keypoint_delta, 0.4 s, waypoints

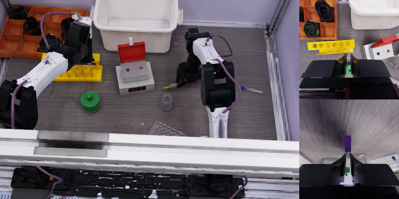R 129 1250 796, -7 100 -5, 28 -3 -96, 12. L -228 1118 838, 7 69 72, 100 -3 -7, 10. Camera 1284, 0 87 50, 100 0 0

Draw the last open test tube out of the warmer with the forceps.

R500490498504500492497501516 L500511506488503499509502497
